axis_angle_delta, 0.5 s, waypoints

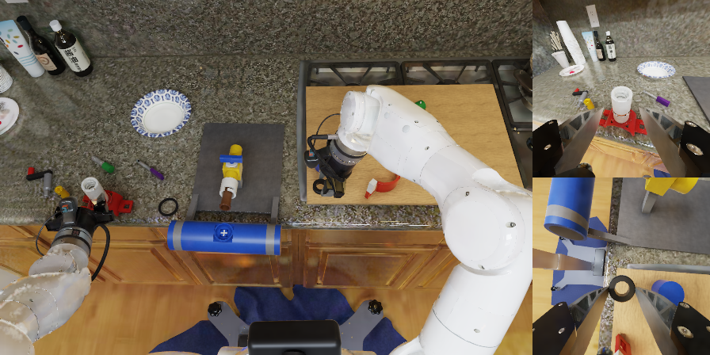R 463 -82 131, 0 26 -97, 100 4 1, 39. L 446 507 139, 86 21 -47, 19 -98 -10, 59. Camera -12 0 1031, 49 6 -87, 0 -100 -7

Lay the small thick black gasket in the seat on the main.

right position: -7.9 17.3 2.9; rotation: 0.01 0.02 1.00 17.1; gripper: 0.0
left position: 0.0 0.0 0.0; gripper: 5.9
